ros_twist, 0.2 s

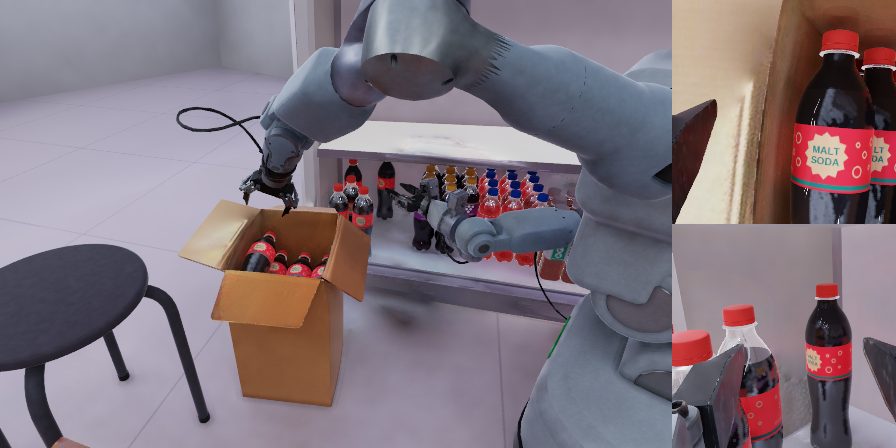R 560 -118 250, 96 -26 6, -26 -96 0, 56. L 661 288 314, 53 -17 -83, -74 -58 -35, 83. Camera 7 821 769, 55 -66 -51, -77 -64 0

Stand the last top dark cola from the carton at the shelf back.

right_twist: {linear: {x: 0.002, y: 0.000, z: 0.000}, angular: {x: 0.00, y: 0.00, z: 0.00}}
right_gripper: {position: 0.057}
left_twist: {linear: {x: 0.000, y: 0.000, z: 0.000}, angular: {x: 0.00, y: 0.00, z: 0.00}}
left_gripper: {position: 0.082}
